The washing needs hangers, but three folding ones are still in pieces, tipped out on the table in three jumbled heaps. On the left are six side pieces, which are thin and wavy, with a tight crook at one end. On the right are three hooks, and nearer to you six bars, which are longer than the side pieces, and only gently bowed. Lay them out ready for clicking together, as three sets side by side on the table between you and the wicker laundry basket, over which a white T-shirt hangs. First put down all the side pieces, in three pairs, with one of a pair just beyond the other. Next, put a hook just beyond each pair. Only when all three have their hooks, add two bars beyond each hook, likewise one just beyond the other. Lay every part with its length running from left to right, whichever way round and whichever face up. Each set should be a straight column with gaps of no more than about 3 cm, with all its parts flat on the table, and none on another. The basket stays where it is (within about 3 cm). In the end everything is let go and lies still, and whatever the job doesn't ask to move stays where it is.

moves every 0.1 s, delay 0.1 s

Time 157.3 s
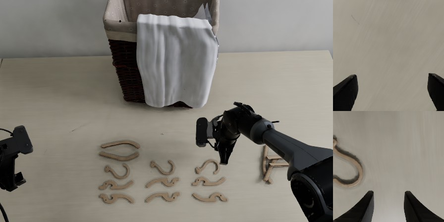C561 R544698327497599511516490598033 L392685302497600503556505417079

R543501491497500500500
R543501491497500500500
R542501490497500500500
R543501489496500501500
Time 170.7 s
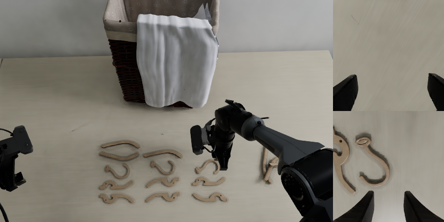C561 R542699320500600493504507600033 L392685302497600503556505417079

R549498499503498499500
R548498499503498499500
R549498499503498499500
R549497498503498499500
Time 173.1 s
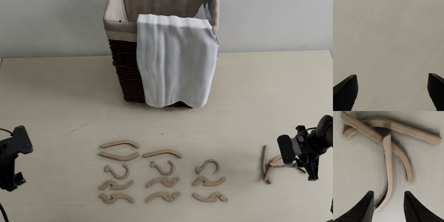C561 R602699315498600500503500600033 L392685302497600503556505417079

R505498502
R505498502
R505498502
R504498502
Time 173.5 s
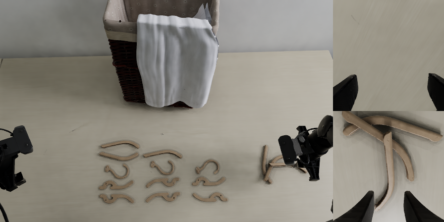C561 R603699315498600500503500600033 L392685302497600503556505417079

R503498502
hold
hold
hold
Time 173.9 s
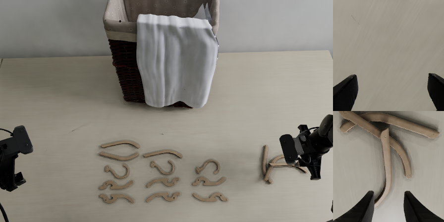C561 R603699316499600501503499600033 L392685302497600503556505417079

hold
R500513499499500501491
R500525500499500501491
R500535501500500500495
R499538500
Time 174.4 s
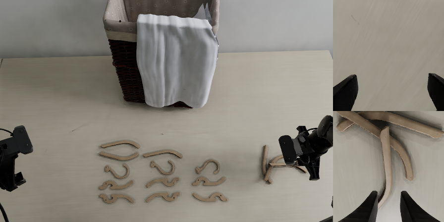C561 R604703316498600500502500600025 L392685302497600503556505417079

R498530498
R498521498
R498512497
R497508497
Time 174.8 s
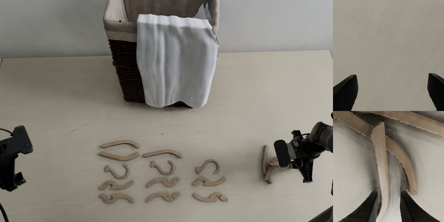C561 R604711317499600501502499600025 L392685302497600503556505417079

R497505496
R497504496
R497503496
R497503495
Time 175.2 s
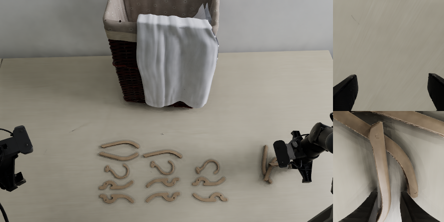C561 R604712317499600502502498600025 L392685302497600503556505417079

R497502495499500501486
R497501497499500501486
R498500499500500500493
R498500499
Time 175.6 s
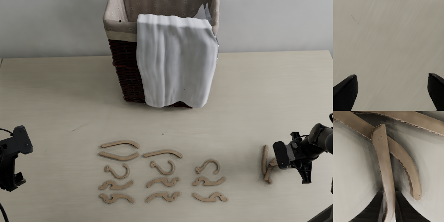C561 R604713316499600501502499600013 L392685302497600503556505417079

R498500499500501500487
R498500499499501500487
R499487498499500501489
R499474498499500501489
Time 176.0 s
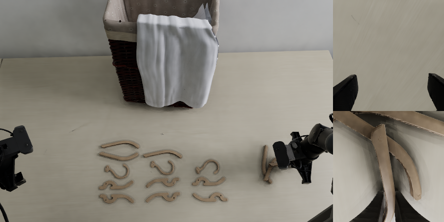C561 R604713316499600501502499600012 L392685302497600503556505417079

R499464498500500500489
R500460502
R501471504
R502482504
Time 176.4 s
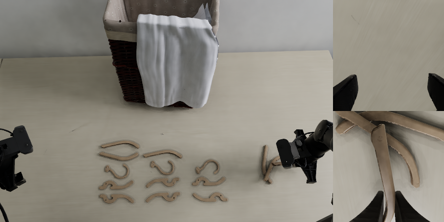C561 R603703314498600500502500600012 L392685302497600503556505417079

R502491504
R502493505
R503493505
R503493505
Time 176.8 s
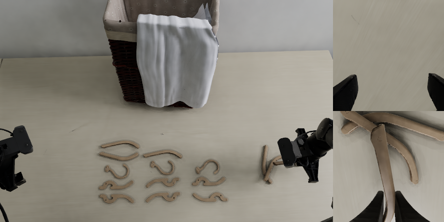C561 R603702314498600500502500600012 L392685302497600503556505417079

R502495504
R501497503
hold
hold
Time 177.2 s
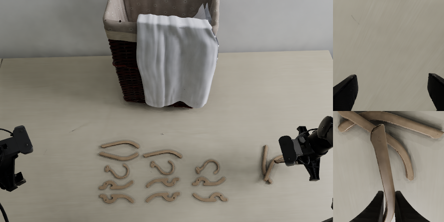C561 R604701315499600501503499600012 L392685302497600503556505417079

hold
hold
R486500502
R471500505501499500490
R460501506
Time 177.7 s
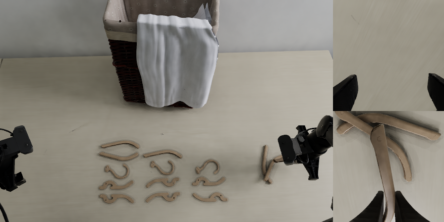C561 R600700317499600502502498600012 L392685302497600503556505417079

R456503505501499500490
R456504505
R457504505502500499490
R457504505503499499490
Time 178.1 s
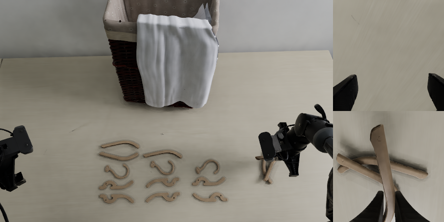C561 R587700318499600502501498600012 L392685302497600503556505417079

R457503505503499499490
R458503505
R458503505502500499490
R458503505502499499490
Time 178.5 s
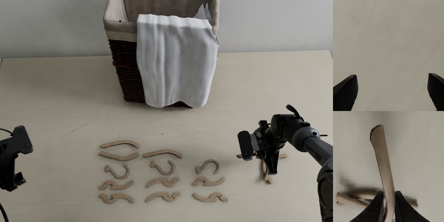C561 R573700320500600504500496600012 L392685302497600503556505417079

R459503507503499499490
R458503509503499499490
R457503510503499499490
R457503510503499499490
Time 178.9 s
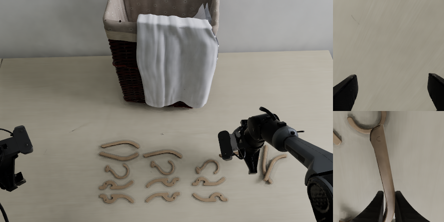C561 R557700321501600506498494600012 L392685302497600503556505417079

R457503510
R457503509502499499490
R458503509
R459503508501499498490
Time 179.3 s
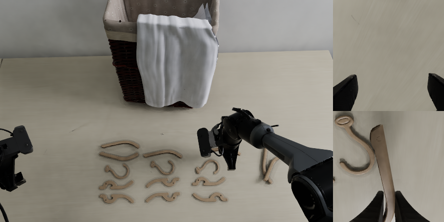C561 R544700324501600509497491600012 L392685302497600503556505417079

R459503508501499498490
R459503507502499498490
R459503508
R459503509501499498490
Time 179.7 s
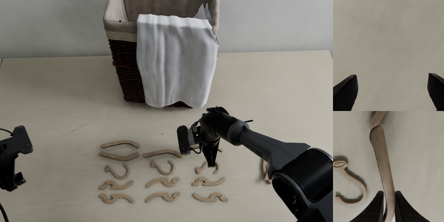C561 R530700327502599511496489599012 L392685302497600503556505417079

R460503509
R460505510501499498490
R460506510501499498490
R460506511502499497490
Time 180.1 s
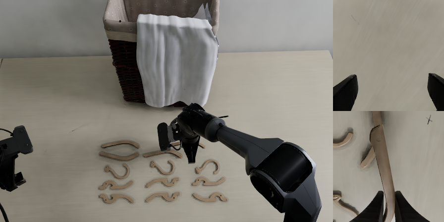C561 R515701330503599512495488599012 L392685302497600503556505417079

R463510511501499497490
R468513510
R475515509501499498490
R480514507
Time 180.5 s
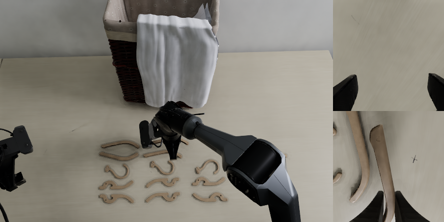C561 R502704333505599514494486599012 L392685302497600503556505417079

R486511505
R492512503
R497513502
R499514502
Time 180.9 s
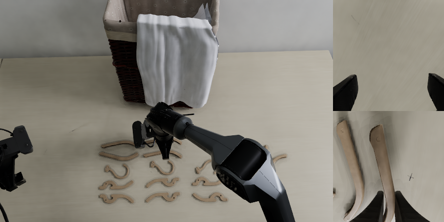C561 R499706334505599514493486599012 L392685302497600503556505417079

R499513502
R499512502
R498511503
R498511502
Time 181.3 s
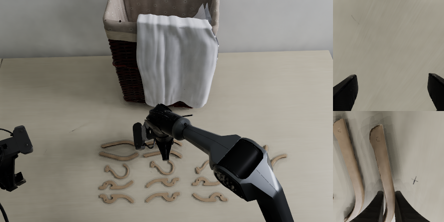C561 R499709334507599513494487599012 L392685302497600503556505417079

R499511501
R499509501
R500507501
R500507500
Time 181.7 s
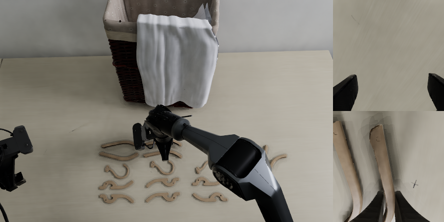C561 R498710334506599514494487599012 L392685302497600503556505417079

R500507500
R500506500501499500514
R501505500500499500507
R501503499
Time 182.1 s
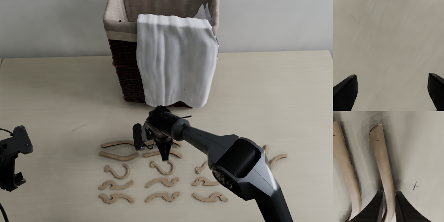C561 R498712335506599515493486599021 L392685302497600503556505417079

hold
hold
hold
hold
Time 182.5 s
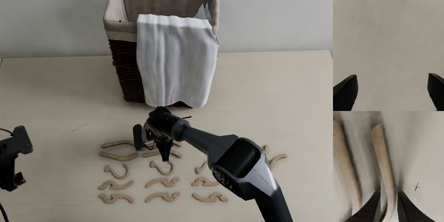C561 R499712334506599514493486599018 L392685302497600503556505417079

R501486500
R502471499500501500500
R511464494500508501500
R519461491499514503500
R527471487499521504515
R533483485497524504515
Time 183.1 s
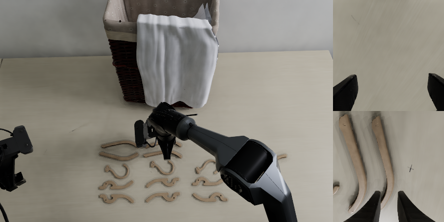C561 R502701332505599515502485599025 L392685302497600503556505417079

R535492485497526504508
R534495487497527504500
R531496490498527505500
R530496491499527505500
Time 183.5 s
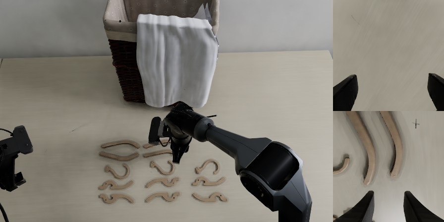C561 R513700328508599510526488596033 L392685302497600503556505417079

R531496492499527505500
R531497493499527505500
R531497494499527504500
R531497495499527504500
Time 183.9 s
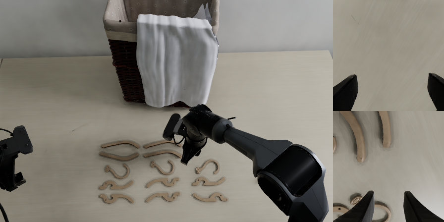C561 R524700325507599507552490585033 L392685302497600503556505417079

R531497495498527503500
R531497496498527503500
R531497496499527503500
R531497496499527503500
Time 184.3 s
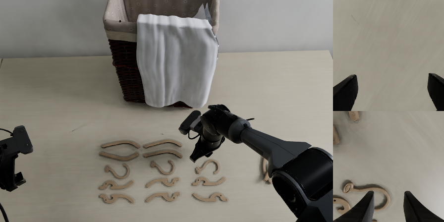C561 R534700324507600503574493567033 L392685302497600503556505417079

R531497497499527503500
R531497498499527502500
R531497498499527502500
R531497498499527501500
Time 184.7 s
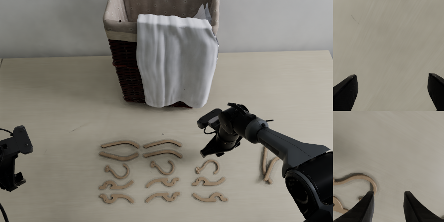C561 R545699323507600500590494544033 L392685302497600503556505417079

R532497498498527501500
R532497498498527501500
R532497497498527501500
R532497496498527500500
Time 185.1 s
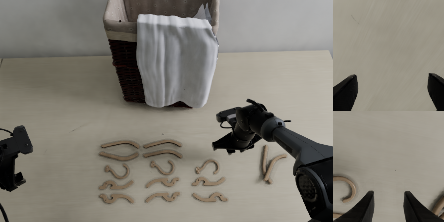C561 R555699324506600497598494517033 L392685302497600503556505417079

R532498495497527500500
R533498495497527499500
R533497494497526499500
R533497493496526499500
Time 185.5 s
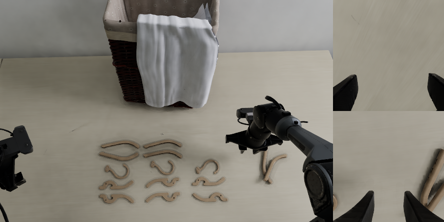C561 R566699324506600494599493489033 L392685302497600503556505417079

R533497493496526499500
R533497493496527498500
R531497495497525498500
R527497496497522498500
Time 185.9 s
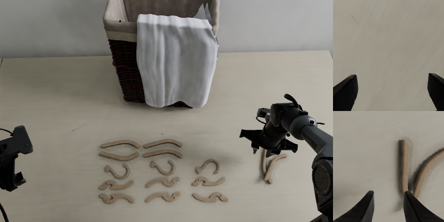C561 R577699323506599490592491462033 L392685302497600503556505417079

R523497497498518498500
R516498498498511498500
R513498499498509498500
R512498499498508499500
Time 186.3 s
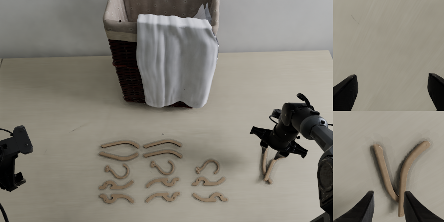C561 R583699322505599487584489447033 L392685302497600503556505417079

R513497499499509499500
R513497499499509499500
R512497499498508498500
R512497499498508498500
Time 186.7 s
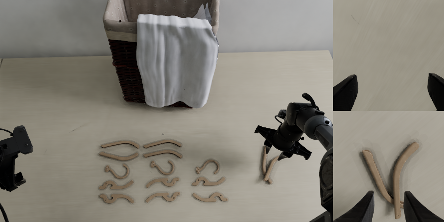C561 R587699322505599486578487439033 L392685302497600503556505417079

R511498499498507499500
R508498499499505499500
R505498499499503499500
R503497500
